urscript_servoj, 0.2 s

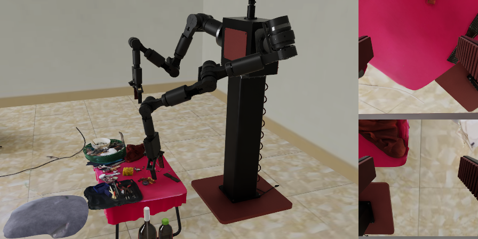R joints -78 79 128 -110 22 128 -2, 443 -432 290, 0 0 -100, 1 -100 0, 86. L joints 10 104 -128 5 17 72 7, 490 141 83, -18 -8 -98, -64 -75 18, 86. Camera 941 1677 956, -32 -88 -34, -94 34 0
servoj([-1.3673, 1.3771, 2.2279, -1.9120, 0.3925, 2.2305, -0.0400]) # right
rq_move(0) # right
servoj([0.1722, 1.8176, -2.2302, 0.0945, 0.2984, 1.2494, 0.1294]) # left
rq_move(0) # left

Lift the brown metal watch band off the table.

servoj([0.0775, 1.8595, -2.1049, 0.2544, 0.1766, 1.1653, 0.1795]) # left
